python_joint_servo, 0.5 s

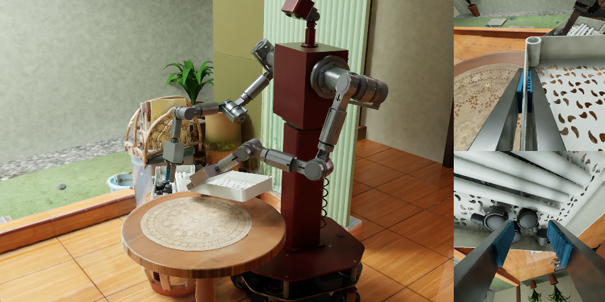R joints 139 -89 64 47 26 -77 13, 503 -299 -17, 21 18 -96, -10 98 17, 44. L joints -106 -92 143 -85 -13 43 9, 489 9 73, 46 -64 -62, -85 -52 -9, 4. Camera 950 1678 847, -32 -88 -34, -94 34 0
right.servo_j([2.419, -1.560, 1.112, 0.816, 0.457, -1.342, 0.231])
right.gripper.move(0.044)
left.servo_j([-1.845, -1.598, 2.493, -1.477, -0.230, 0.758, 0.156])
left.gripper.move(0.004)

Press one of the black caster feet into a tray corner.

right.servo_j([2.422, -1.572, 1.103, 0.773, 0.448, -1.299, 0.226])
left.gripper.move(0.000)
